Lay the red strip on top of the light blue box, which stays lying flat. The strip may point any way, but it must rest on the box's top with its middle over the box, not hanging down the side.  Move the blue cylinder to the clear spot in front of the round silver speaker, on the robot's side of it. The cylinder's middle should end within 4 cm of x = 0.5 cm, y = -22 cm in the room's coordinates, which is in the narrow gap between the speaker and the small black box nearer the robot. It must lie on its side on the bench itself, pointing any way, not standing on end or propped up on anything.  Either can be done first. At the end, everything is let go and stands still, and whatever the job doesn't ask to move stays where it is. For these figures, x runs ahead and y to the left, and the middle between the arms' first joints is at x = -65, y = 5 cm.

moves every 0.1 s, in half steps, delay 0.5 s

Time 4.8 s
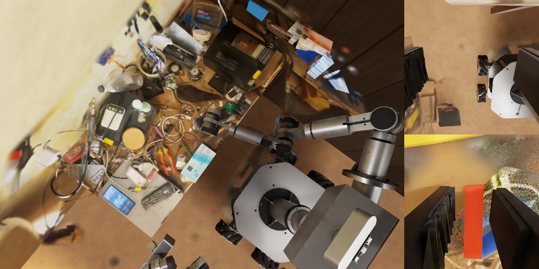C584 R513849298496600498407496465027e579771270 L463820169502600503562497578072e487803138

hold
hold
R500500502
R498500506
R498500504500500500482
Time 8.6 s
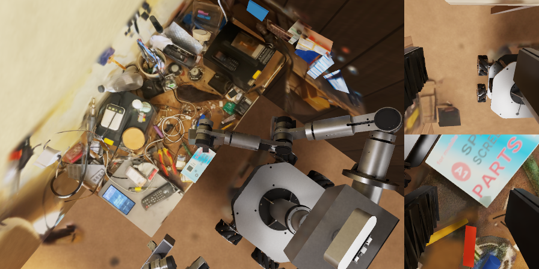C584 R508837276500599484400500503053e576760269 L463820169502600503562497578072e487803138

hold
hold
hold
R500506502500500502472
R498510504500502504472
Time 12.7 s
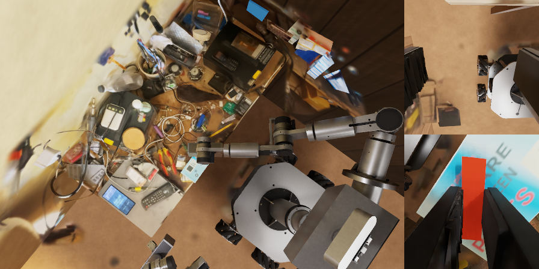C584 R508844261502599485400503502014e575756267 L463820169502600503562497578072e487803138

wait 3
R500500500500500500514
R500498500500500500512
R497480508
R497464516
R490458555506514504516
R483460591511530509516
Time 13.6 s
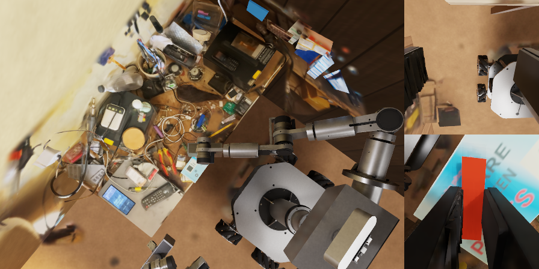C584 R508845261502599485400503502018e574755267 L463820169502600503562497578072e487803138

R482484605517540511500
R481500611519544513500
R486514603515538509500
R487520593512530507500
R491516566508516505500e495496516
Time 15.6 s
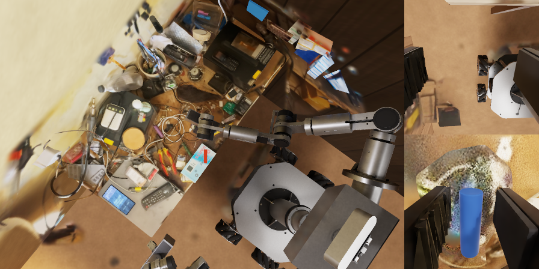C584 R500849298489599505411488543033e575763275 L463820169502600503562497578072e487803138

hold
hold
R500482506
R501466512
R500450548500506504500
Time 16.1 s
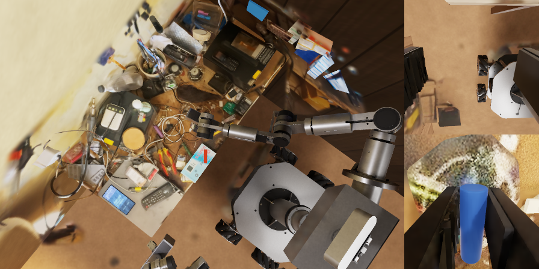C584 R500851300489599505411488544018e575762275 L463820169502600503562497578072e487803138

R504440581500512504500
R504454603501524508500
R504472611501532512500
R507486615501532512500
R507494617499532510500
R506502605499526508500
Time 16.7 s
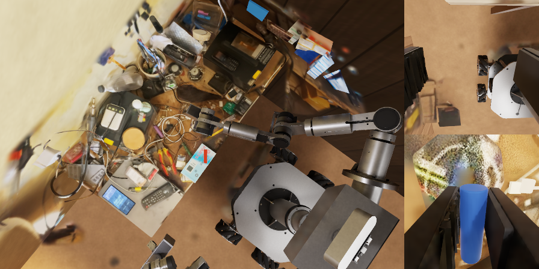C584 R501843305488599504412487546018e575762276 L463820169502600503562497578072e487803138

R507504593502520506500
R507504565500512504500
R503504538e494478526
R501502518e495480510
hold
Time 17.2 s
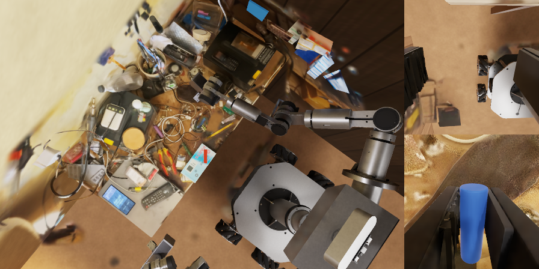C584 R502837332481598509428480566018e574762286 L463820169502600503562497578072e487803138

hold
hold
hold
R502516498
R504532498502500498500
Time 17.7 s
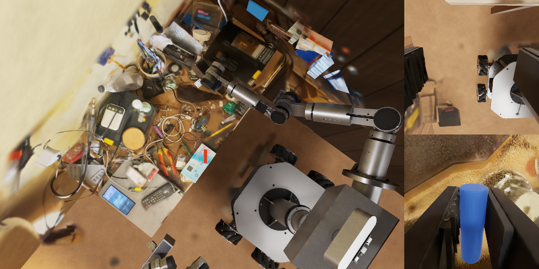C584 R503838348478597511436478573018e573759296 L463820169502600503562497578072e487803138

R504542498
R504544500
R504538500
R502530500
R500520500
R502512502
R502504500
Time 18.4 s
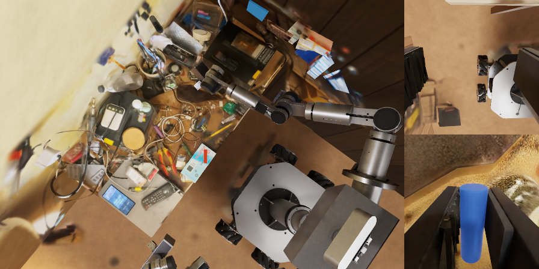C584 R502844347479597511435477572018e574760296 L463820169502600503562497578072e487803138

hold
hold
hold
hold
R500500500500500500505
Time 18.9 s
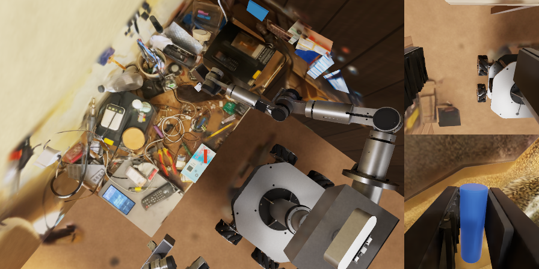C584 R503850347479597512435477572018e574761299 L463820169502600503562497578072e487803138

R500500500500500500505
hold
R500498500
R500482500
R500468500
R500432498
R502400494
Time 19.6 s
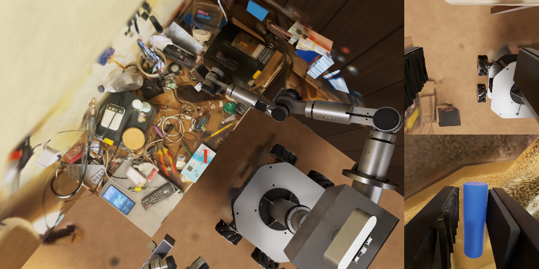C584 R503850347479597512435477572022e575761299 L463820169502600503562497578072e487803138

R508400477500500502521e490486441
R519416459500500502521
R517450459500500502505
R512476471
R507492485
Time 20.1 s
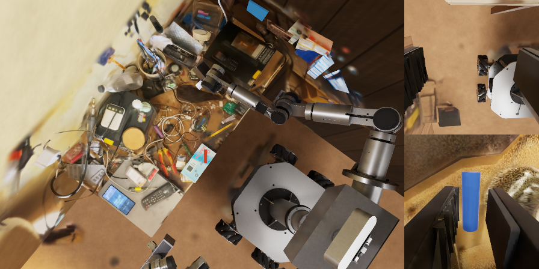C584 R504843347480597512435478573022e574761296 L463820169502600503562497578072e487803138

R502500494
hold
hold
hold
hold
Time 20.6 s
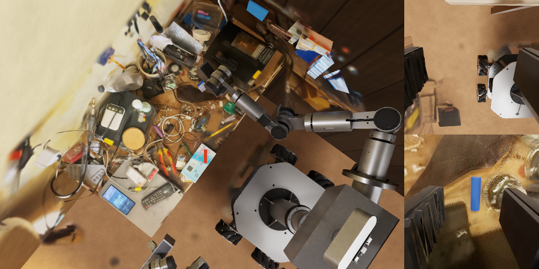C584 R507824339478597512435476572043e573759282 L463820169502600503562497578072e487803138

hold
hold
hold
hold
hold
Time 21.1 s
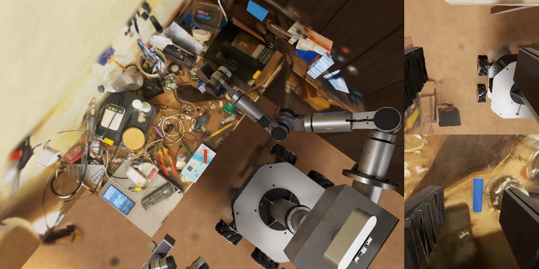C584 R507824339478597512435477572043e573760281 L463820169502600503562497578072e487803138

hold
hold
hold
hold
hold
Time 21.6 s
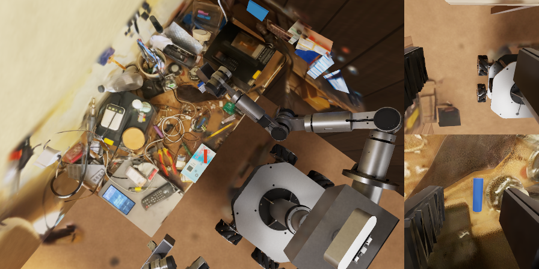C584 R507824339478597512435477572043e573760281 L463820169502600503562497578072e487803138

done
